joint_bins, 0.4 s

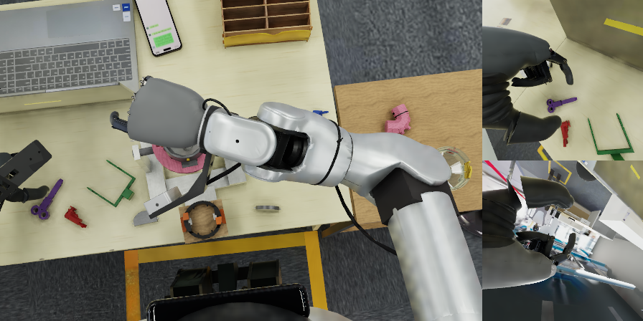R joints -65 -8 62 -100 60 31 -4, 375 86 442, 47 54 -70, 31 64 70, 46, tips 71 84 127, 70 132 145, 46 91 76, 21 106 83, 1 113 79. L joints -35 49 -70 -77 23 3 16, 384 342 112, -13 -54 -83, -85 -37 37, 55, tips 61 -93 114, 60 -152 127, 32 -104 59, 13 -114 66, -8 -116 61. Camera 140 -43 1233, 20 -2 -98, -12 -99 0

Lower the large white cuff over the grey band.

107 115 149 100 149 86 86 95 127 132 125 127 125 127 128 128 128 128 128 128 128 128 128 135 142 111 160 66 160 92 99 127 122 124 127 133 127 128 128 128 128 128 128 128 128 128
